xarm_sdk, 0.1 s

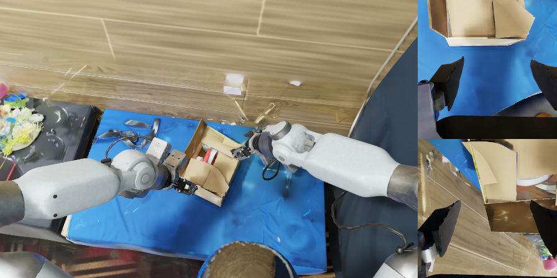R 570 -14 189, 40 39 -83, -81 58 -11, 69. L 407 136 201, 27 -35 -90, -42 -88 22, 70. Camera 42 53 1181, 47 3 -88, 10 -99 2
right.set_servo_cartesian([569.9, -14.2, 188.8, -172.4, 33.3, -121.5])
right.set_gripper_position(638)
left.set_servo_cartesian([406.6, 136.5, 201.5, 166.6, -22.4, -20.2])
left.set_gripper_position(643)

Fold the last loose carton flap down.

right.set_servo_cartesian([562.8, -24.1, 192.6, -172.5, 33.1, -121.4])
right.set_gripper_position(642)
left.set_servo_cartesian([406.8, 136.6, 201.7, 166.5, -22.4, -20.1])
left.set_gripper_position(644)
